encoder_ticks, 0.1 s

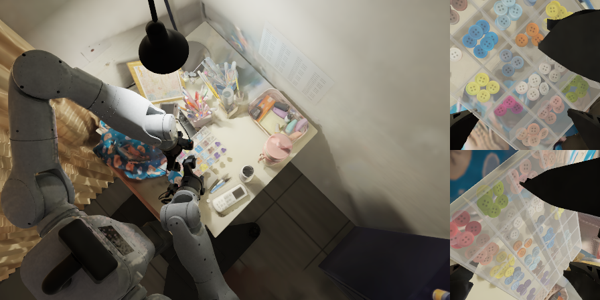R joints -74 -59 31 -129 -77 13 69, 334 46 98, 54 40 -74, 36 69 63, 79. L joints -30 -51 59 -118 -119 36 8, 310 127 81, -4 -22 -98, -70 -69 18, 79. Camera 304 -122 1172, 13 14 -98, 72 -69 0
1208,1374,2396,582,1169,2193,2833,79,1702,1471,2720,711,689,2453,2141,79

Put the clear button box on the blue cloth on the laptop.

1203,1360,2374,571,1152,2197,2840,79,1687,1500,2737,674,689,2440,2159,79
